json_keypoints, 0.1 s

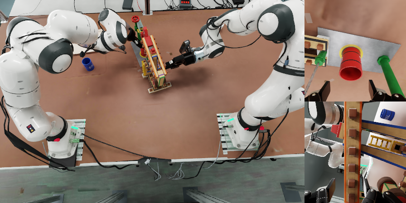R 322 -96 189, -32 95 0, 23 8 -97, 56. L 556 60 135, 26 -43 -86, 85 52 0, 73. Camera -257 11 1030, 39 -1 -92, -5 -100 -1
{"right": {"points": [360.7, -209.6, 188.9, 313.6, -99.0, 226.3, 331.4, -92.8, 152.3]}, "left": {"points": [523.8, 111.6, 238.6, 595.4, 84.7, 135.1, 515.8, 36.2, 134.6]}}

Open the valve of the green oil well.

{"right": {"points": [358.8, -195.0, 186.8, 315.4, -82.6, 223.0, 333.3, -77.6, 149.6]}, "left": {"points": [524.0, 111.7, 238.6, 595.3, 84.7, 135.0, 515.9, 36.2, 134.7]}}
